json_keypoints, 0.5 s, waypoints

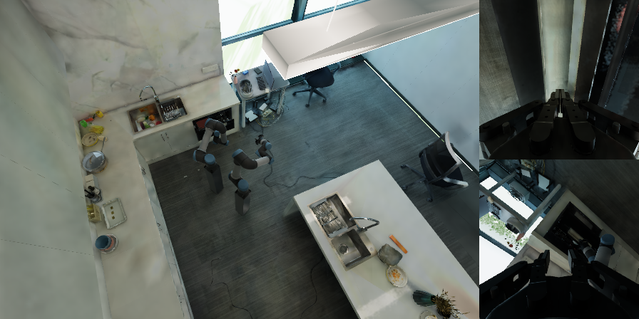R 563 4 595, 32 77 -56, -86 -1 -51, 31. L 559 683 188, 56 55 -62, 28 58 77, 1. Camera -727 -806 2987, 35 29 -89, 64 -77 0
{"right": {"points": [524.9, -88.2, 662.3, 585.3, 3.8, 608.3, 541.7, 3.5, 582.7]}, "left": {"points": [491.5, 616.4, 261.9, 561.6, 688.8, 196.0, 555.8, 676.6, 179.8]}}

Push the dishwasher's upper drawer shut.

{"right": {"points": [524.8, -88.4, 662.6, 585.3, 3.7, 608.6, 541.6, 3.4, 582.9]}, "left": {"points": [509.2, 656.8, 260.8, 579.4, 729.3, 195.0, 573.7, 717.5, 179.2]}}
